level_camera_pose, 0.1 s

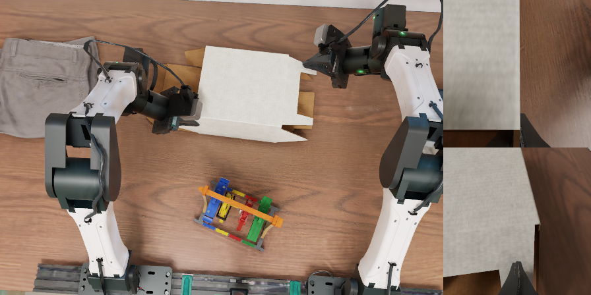R 201 790 447, -80 56 22, 27 1 96, 0. L -67 847 324, 74 66 -10, -14 0 -99, 3. Camera 921, 0 96 30, 100 0 0
R550698362420556522527501596000 L483712331574566490486500401003

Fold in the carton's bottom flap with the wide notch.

R551698361423558525531501595000 L483712331574566490486500401000
